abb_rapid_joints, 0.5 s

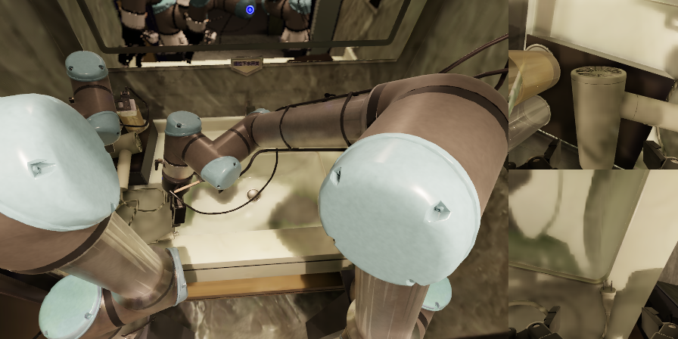R joints 133 -70 108 -131 -70 -62, 253 211 91, -21 28 -94, -95 -30 12, 88. L joints -72 -87 -125 -40 103 -87, 482 416 174, 21 30 -93, -92 -25 -29, 88. Camera -115 9 777, 60 -5 -80, -7 -100 1
T_ROB_R: MoveAbsJ [133.5,-70.3,108.4,-130.8,-70.0,-61.9], vmax, fine, tool0;
T_ROB_R: g_MoveTo 87.6;
T_ROB_L: MoveAbsJ [-72.4,-86.8,-125.5,-40.1,103.1,-87.4], vmax, fine, tool0;
T_ROB_L: g_MoveTo 87.5;

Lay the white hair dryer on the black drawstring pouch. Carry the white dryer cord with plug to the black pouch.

T_ROB_R: MoveAbsJ [136.1,-68.7,108.5,-132.4,-70.0,-62.3], vmax, fine, tool0;
